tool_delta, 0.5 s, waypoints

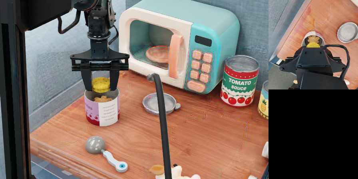R -59 417 626, 0 100 0, 100 0 3, 32. Camera 495, 0 57 82, 100 0 0

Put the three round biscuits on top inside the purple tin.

R501501508500501500497
